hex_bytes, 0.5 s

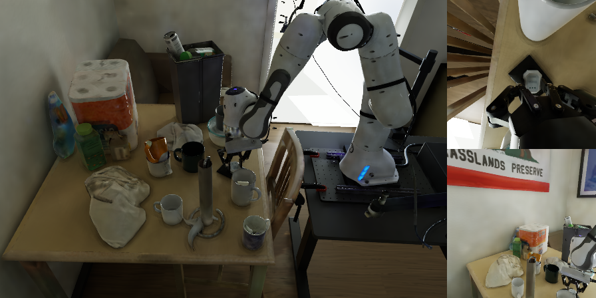R 69 964 986, 4 100 -9, -97 2 -25, 46. Camera 1000, 2 66 75, 100 -2 0

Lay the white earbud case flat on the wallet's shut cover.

80180A8088007FF80FF10
